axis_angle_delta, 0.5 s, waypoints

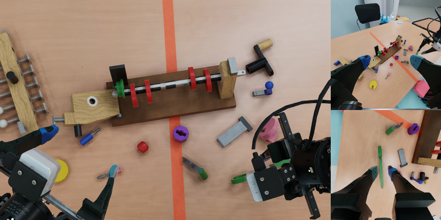R 196 -152 60, 15 42 -89, 92 27 28, 21. L 203 128 218, 75 -57 -34, -60 -80 3, 92. Camera 40 25 918, 30 -2 -95, -6 -100 0

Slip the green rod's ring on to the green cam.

right position: -0.6 -0.6 -0.3; rotation: -0.72 0.70 0.03 1.0; gripper: 2.1
